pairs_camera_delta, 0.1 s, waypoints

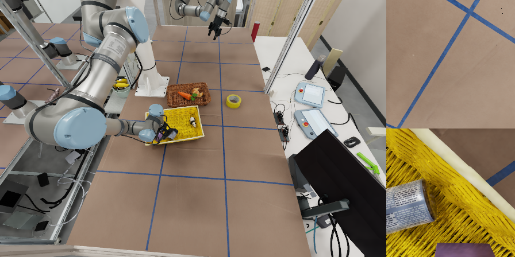R -234 48 1125, -15 46 88, -64 63 -44, 57. L 162 -807 1466, -35 67 65, 46 73 -51, 87. Camera 999, 0 -57 -82

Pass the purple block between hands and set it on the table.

R: position x=+5 y=-46 z=-52 rotation rx=-0.4 ry=+0.0 rz=-0.3 grip=-40 | L: position x=-9 y=+67 z=-47 rotation rx=+0.0 ry=+0.3 rz=-0.2
